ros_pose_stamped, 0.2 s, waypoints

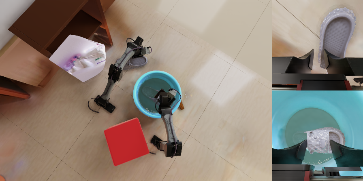R 334 -76 128, 66 12 -74, 1 -99 -15, 86. L 527 346 63, 27 -10 -96, -73 -67 -13, 37. Camera 67 30 1341, 15 9 -99, 58 -82 1
right_pose: {position: {x: 0.3342, y: -0.0761, z: 0.1276}, orientation: {x: -0.934, y: 0.022, z: -0.350, w: 0.071}}
right_gripper: {position: 0.0860}
left_pose: {position: {x: 0.5267, y: 0.3457, z: 0.0629}, orientation: {x: -0.902, y: 0.407, z: -0.144, w: 0.009}}
left_gripper: {position: 0.0367}

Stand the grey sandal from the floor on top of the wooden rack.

right_pose: {position: {x: 0.3316, y: -0.0734, z: 0.1144}, orientation: {x: -0.935, y: 0.019, z: -0.349, w: 0.065}}
right_gripper: {position: 0.0866}
left_pose: {position: {x: 0.5295, y: 0.3391, z: 0.1046}, orientation: {x: -0.926, y: 0.319, z: -0.190, w: 0.072}}
left_gripper: {position: 0.0395}
